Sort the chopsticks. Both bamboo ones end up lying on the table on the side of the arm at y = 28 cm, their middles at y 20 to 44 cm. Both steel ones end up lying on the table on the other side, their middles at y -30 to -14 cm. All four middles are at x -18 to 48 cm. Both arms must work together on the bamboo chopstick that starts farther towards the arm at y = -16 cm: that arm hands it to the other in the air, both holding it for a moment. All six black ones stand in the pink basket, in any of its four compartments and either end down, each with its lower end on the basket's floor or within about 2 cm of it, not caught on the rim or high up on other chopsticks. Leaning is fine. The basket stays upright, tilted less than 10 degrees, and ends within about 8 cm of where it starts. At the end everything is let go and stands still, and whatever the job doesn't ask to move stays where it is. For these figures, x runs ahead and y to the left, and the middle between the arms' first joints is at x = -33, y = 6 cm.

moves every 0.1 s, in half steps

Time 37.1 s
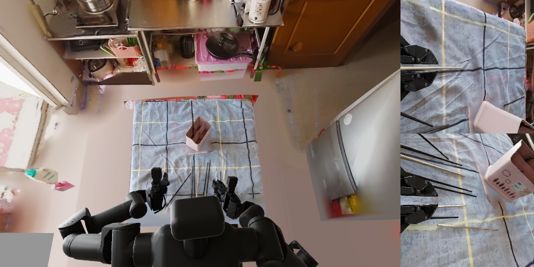C567 R521839318471573562595531508016e596769220 L447830325497577564600499505015e380753242

R500506500503498465500
R500506500503500465500
R496506498503500465500
R494506499505500466500
R491504500502500483492
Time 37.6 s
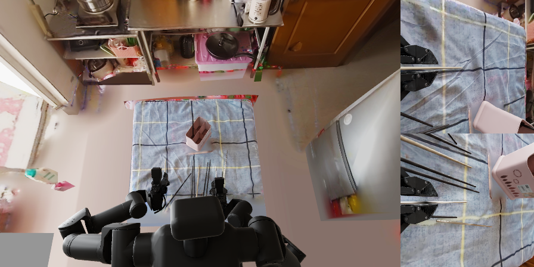C567 R522841319494576565600500509015e589775224 L447830325497577564600499505015e380753242

R489502499499500497492
R498502499498500499487
R501502498500500500492
R501456498e497500489
R500412496e494500490
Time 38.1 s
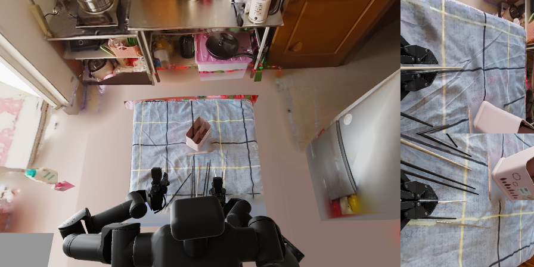C567 R522836318494577564600499510004e588775224 L447830325497577564600499505015e380753242

R498428504
R500472504
hold
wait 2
R521498507 L509498496497506501500
R543498516 L520496493495514502500
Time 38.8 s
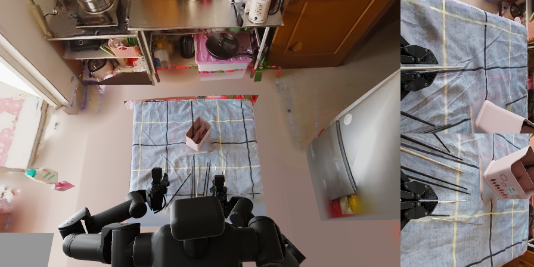C567 R524830319494576564600500509004e589774224 L448831324498578563600500503015e379752243

R566498524 L529492493494520503500
R572498527 L532494492494520503500
R574500526 L534494491493520501500
R551500518 L528494495496514500500
R551508518 L527494496497514501500
